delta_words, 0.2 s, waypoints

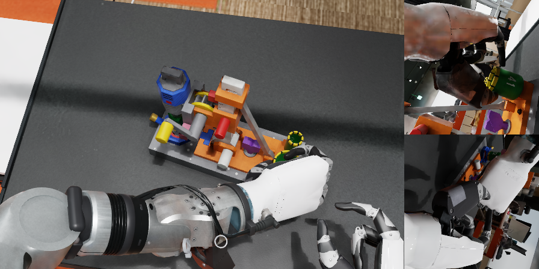R 157 606 160, -67 -3 74, 72 -25 64, 22, tips 10 86 182, 0 123 182, -11 82 116, -28 85 117, -46 87 119. L 126 688 251, 12 71 70, -98 -1 18, 50, tips 6 -70 186, -4 -137 182, -16 -84 118, -33 -83 117, -51 -87 118. Camera 765, 0 91 41, 100 0 0

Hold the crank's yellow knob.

R right 0 tipaway 0 open 8t500501500 L left 3 up 11 near 3 tipaway 0 open 8m500500500
